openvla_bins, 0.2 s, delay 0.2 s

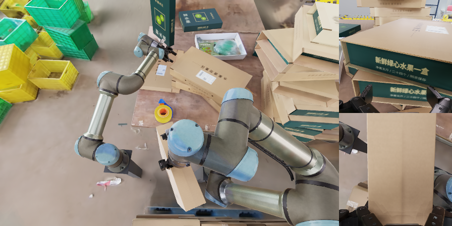R 33 195 593, -1 47 89, 94 -30 17, 74. L 43 -454 1258, 86 45 23, -30 82 -48, 87. Camera 1363, 0 -47 -88

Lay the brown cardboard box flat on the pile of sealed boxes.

127 130 127 128 127 127 99 128 128 129 129 128 127 255
